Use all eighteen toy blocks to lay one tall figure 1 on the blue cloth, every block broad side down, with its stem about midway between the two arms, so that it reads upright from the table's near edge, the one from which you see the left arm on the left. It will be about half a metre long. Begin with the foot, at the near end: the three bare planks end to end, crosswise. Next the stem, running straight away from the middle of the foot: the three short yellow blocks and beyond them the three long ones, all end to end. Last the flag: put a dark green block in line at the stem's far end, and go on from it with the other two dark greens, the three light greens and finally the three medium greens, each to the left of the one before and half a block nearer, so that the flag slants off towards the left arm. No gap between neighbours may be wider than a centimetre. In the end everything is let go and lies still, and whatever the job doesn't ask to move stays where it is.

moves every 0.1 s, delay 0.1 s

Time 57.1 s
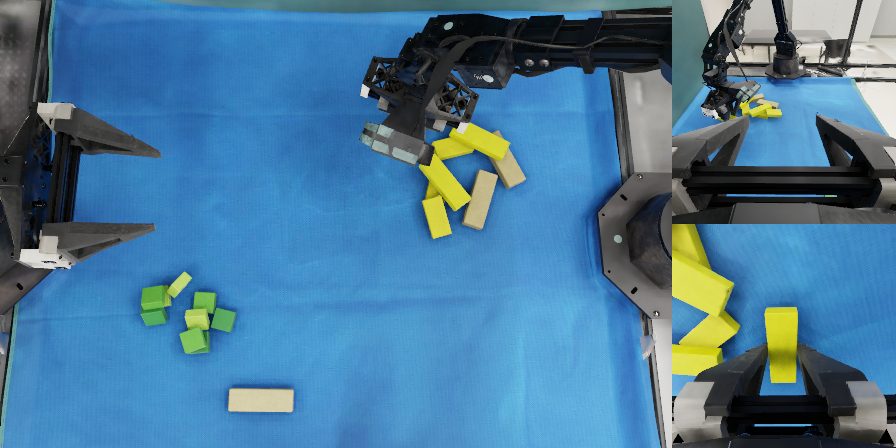C577 R528693337497600499407498538032 L459625287599510500501496400068

R502503499499501499516
R502503499
R502502499
R502503499
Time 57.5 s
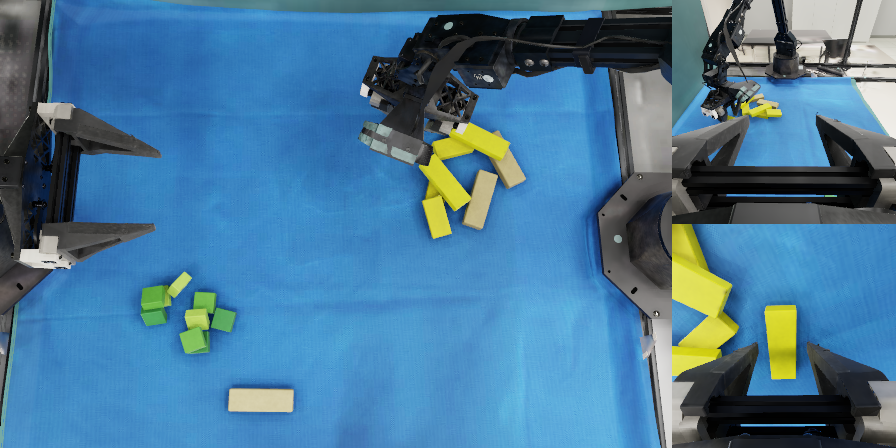C577 R528693337497600499408498539048 L459625287599510500501496400068

R502503499
R503490498
R504477498
R512470490498499501500
R519469484497498503500
R526475480495498504500
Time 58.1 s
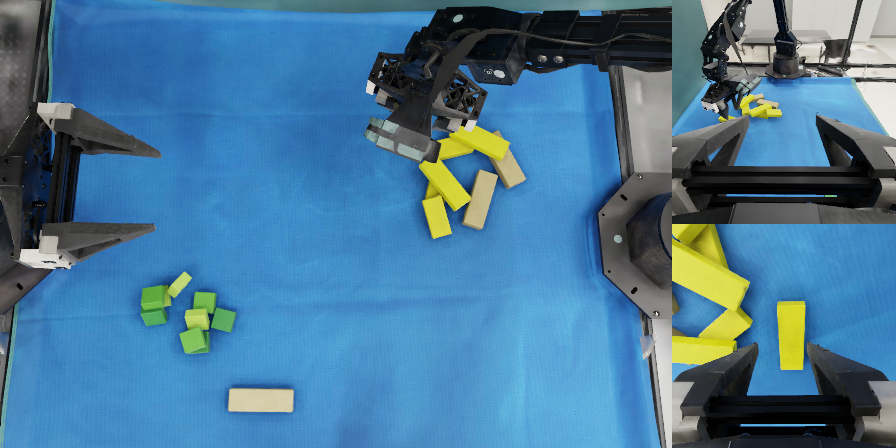C577 R531685334498600496407499538048 L459625287599510500501496400068

R530483477494498503494
R533488476493499503494
R535491475493499502500
R525495483495500502500
